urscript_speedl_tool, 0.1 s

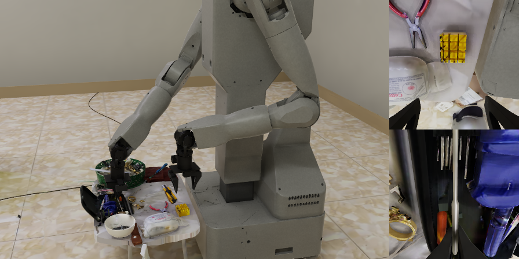R -321 909 1679, -7 100 3, -95 -6 -32, 6. L -38 811 1562, 0 100 0, 93 0 37, 69. Base. Camera 937, 0 34 94, 100 0 0

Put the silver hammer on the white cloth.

speedl(in_tool([0.017, -0.029, -0.045, 0.11, 0.02, 0.04]), a=5) # right
rq_move(255) # right
speedl(in_tool([0.000, 0.000, 0.000, 0.00, 0.00, 0.00]), a=5) # left
rq_move(56) # left
set_base([0.000, 0.000, 0.00])
